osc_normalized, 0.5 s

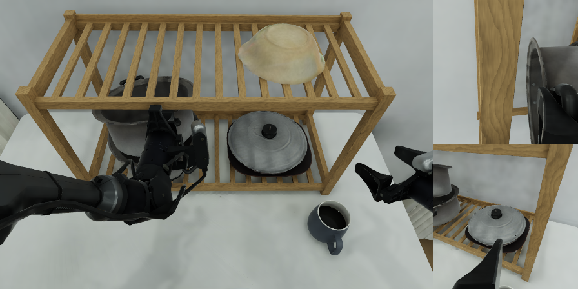R 318 -341 274, 86 38 -34, 40 -92 0, 96. L 418 82 299, 98 -6 -20, -21 -7 -98, 9. Camera 7 -1 742, 61 -3 -79, -3 -100 1

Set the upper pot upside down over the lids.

[0.000, 0.000, 0.000, 0.000, 0.000, 0.000, -0.94, -0.332, 0.093, 0.137, 0.045, 0.030, -0.302, 1.00]
